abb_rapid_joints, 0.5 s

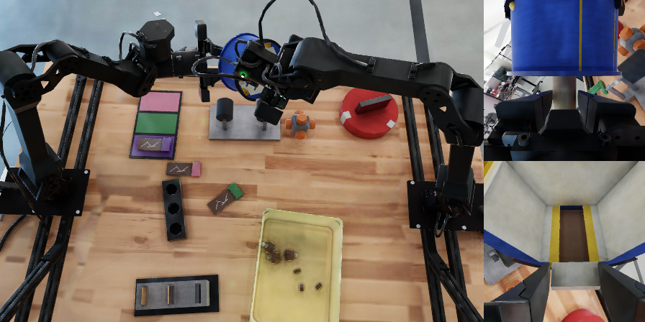R joints -19 115 103 -60 33 -2, 233 -69 187, 59 7 -80, 76 -39 52, 37. L joints 46 112 52 49 31 -119, 298 40 167, 24 -96 -16, -59 -1 -81, 30. Camera -232 -10 863, 37 3 -93, 4 -100 -1
T_ROB_R: MoveAbsJ [-18.8,114.8,102.7,-60.1,32.8,-2.1], vmax, fine, tool0;
T_ROB_R: g_MoveTo 37.2;
T_ROB_L: MoveAbsJ [45.9,111.6,52.5,48.7,31.1,-119.4], vmax, fine, tool0;
T_ROB_L: g_MoveTo 29.9;

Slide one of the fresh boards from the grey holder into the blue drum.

T_ROB_R: MoveAbsJ [-18.8,115.1,103.1,-60.4,32.9,-2.0], vmax, fine, tool0;
T_ROB_R: g_MoveTo 52.5;
T_ROB_L: MoveAbsJ [45.9,111.6,52.6,48.6,31.1,-119.4], vmax, fine, tool0;
T_ROB_L: g_MoveTo 0.0;
